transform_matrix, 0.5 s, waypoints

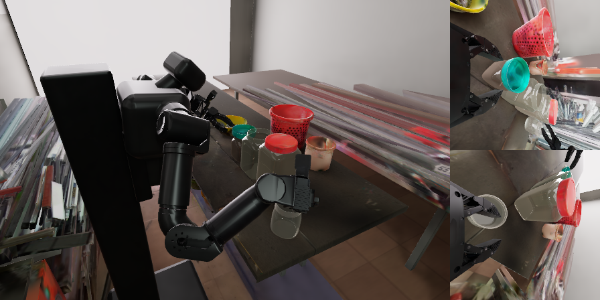R 388 -369 150, 56 44 -70, 70 -70 13, 61. L 413 275 168, 59 -64 -50, -74 -68 0, 81. Camera -174 -873 762, 38 78 -50, 90 -43 1
right matrix: 0.434 0.704 0.563 0.388 0.563 -0.699 0.441 -0.369 0.704 0.126 -0.699 0.150; gripper: 0.061
left matrix: 0.340 -0.735 0.586 0.413 -0.367 -0.678 -0.637 0.275 0.866 0.002 -0.500 0.168; gripper: 0.081

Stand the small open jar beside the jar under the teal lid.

right matrix: 0.437 0.704 0.560 0.387 0.562 -0.700 0.441 -0.370 0.702 0.122 -0.701 0.123; gripper: 0.060
left matrix: 0.341 -0.735 0.586 0.413 -0.366 -0.678 -0.638 0.275 0.866 0.003 -0.500 0.168; gripper: 0.080
